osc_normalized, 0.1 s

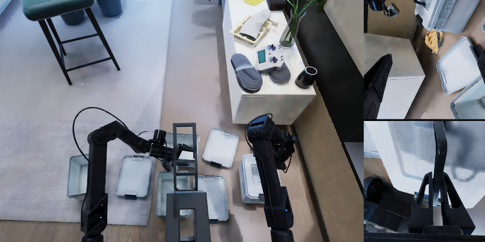R 239 -412 217, -22 25 -94, -8 -97 -24, 9. L 282 -29 311, -11 -93 -35, -30 36 -88, 92. Camera -119 7 1291, 53 0 -85, -3 -100 -2

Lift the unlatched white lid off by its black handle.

[0.003, -0.001, -0.001, 0.000, 0.000, 0.000, 1.00, 0.000, 0.000, 0.000, 0.000, 0.000, 0.000, -1.00]
